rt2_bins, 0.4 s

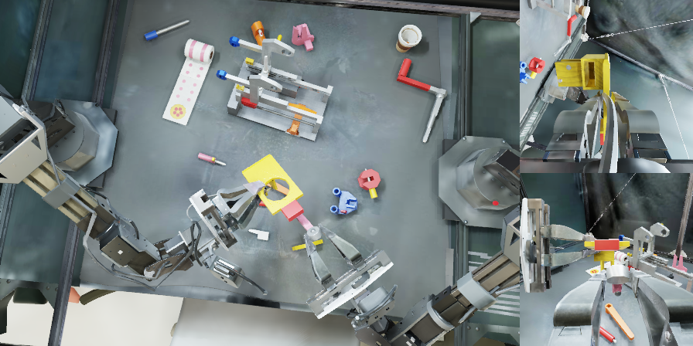R -163 -72 235, 76 64 8, 64 -77 0, 21. L -94 29 226, 62 -78 -3, 34 24 91, 7. Camera -196 22 919, 19 1 -98, 9 -100 1

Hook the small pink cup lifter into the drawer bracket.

0 144 142 131 128 127 129 255 128 128 128 127 128 128 255
